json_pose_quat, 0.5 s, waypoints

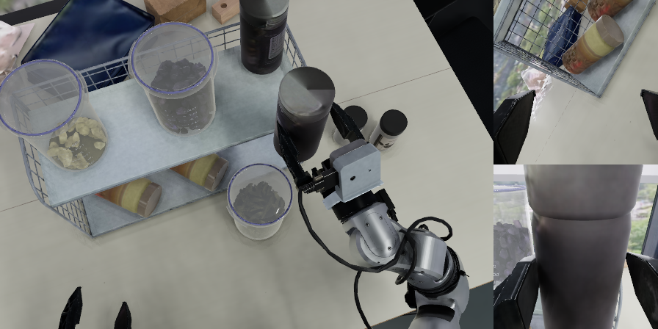R 347 -145 306, 99 12 6, 12 -99 0, 62. L 246 187 117, 92 -32 -21, -35 -49 -80, 79. Camera 128 7 846, 32 -11 -94, -32 -95 0
{"right": {"position": [0.347, -0.145, 0.306], "rotation": [0.044, -0.683, -0.042, -0.727], "gripper": 0.062}, "left": {"position": [0.246, 0.187, 0.117], "rotation": [0.192, -0.623, 0.468, -0.597], "gripper": 0.079}}

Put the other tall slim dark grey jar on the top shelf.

{"right": {"position": [0.388, -0.125, 0.315], "rotation": [0.046, -0.680, -0.039, -0.731], "gripper": 0.049}, "left": {"rotation": [0.191, -0.624, 0.468, -0.596], "gripper": 0.080}}
